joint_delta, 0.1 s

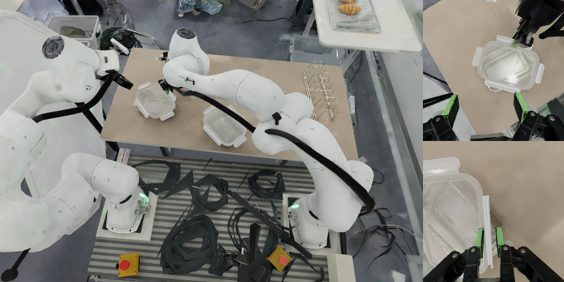R joints 58 50 -9 -58 21 120 6, 477 274 83, -1 33 -94, 62 -74 -26, 17. L joints -11 -54 17 -159 4 135 35, 394 422 237, 46 -17 -87, -53 -84 -11, 81. Camera -230 25 991, 45 3 -89, 8 -100 1

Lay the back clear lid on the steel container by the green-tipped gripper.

R500500500500501500500499
